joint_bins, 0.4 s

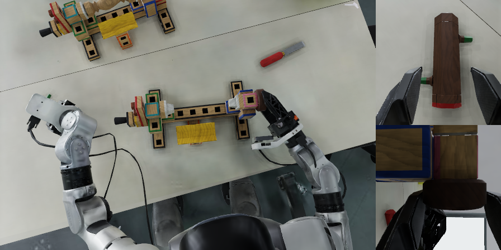R joints 11 -32 -13 -17 -57 -28 -3, 289 -180 122, 92 40 5, -6 1 100, 51. L joints -45 43 -10 24 -85 31 70, 382 326 55, 45 54 -71, 78 -62 1, 50. Camera 146 32 834, 16 -4 -99, -22 -98 0

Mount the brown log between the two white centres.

127 126 129 126 135 132 140 29 128 128 128 128 128 128 128 157
